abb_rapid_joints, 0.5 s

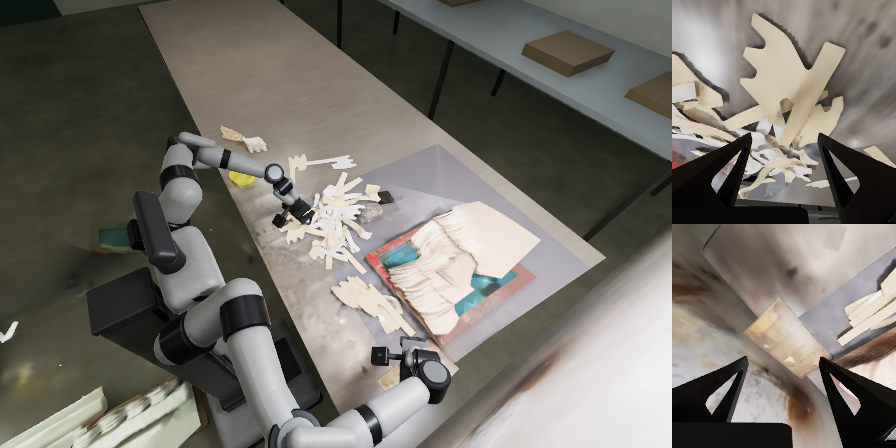R joints -30 85 -27 -98 -22 -51 -69, 382 -412 138, -1 0 -100, 63 78 0, 89. L joints -46 72 -60 -110 -58 -32 -48, 403 262 61, 23 3 -97, -25 97 -3, 80. Camera 108 -475 1046, 32 52 -80, 86 -52 1
T_ROB_R: MoveAbsJ [-29.9,85.1,-26.8,-98.3,-22.0,-50.7,-68.6], vmax, fine, tool0;
T_ROB_R: g_MoveTo 89.2;
T_ROB_L: MoveAbsJ [-45.9,71.8,-60.3,-110.3,-58.0,-32.5,-47.6], vmax, fine, tool0;
T_ROB_L: g_MoveTo 80.4;

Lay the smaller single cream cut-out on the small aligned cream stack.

T_ROB_L: MoveAbsJ [-43.1,70.0,-60.1,-108.1,-61.4,-31.2,-45.4], vmax, fine, tool0;
T_ROB_L: g_MoveTo 80.8;
